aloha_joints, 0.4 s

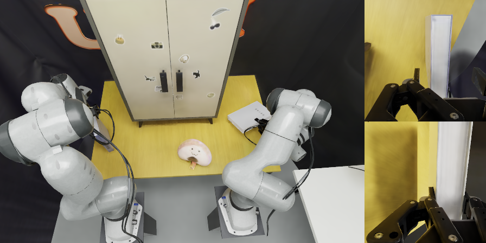R joints -31 56 -18 -121 111 96 -79, 479 -525 107, 85 41 -32, 29 13 95, 36. L joints 13 8 9 -137 -2 144 4, 463 464 293, -1 0 -100, -33 94 1, 76. Camera -154 -5 1313, 49 -3 -87, -7 -100 -1
[0.222, 0.138, 0.154, -2.397, -0.031, 2.517, 0.078, 0.86, -0.543, 0.984, -0.320, -2.106, 1.940, 1.677, -1.372, 0.41]

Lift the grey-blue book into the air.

[0.231, 0.260, 0.139, -2.396, -0.078, 2.642, 0.113, 0.86, -0.549, 1.101, -0.281, -2.001, 1.985, 1.692, -1.389, 0.00]
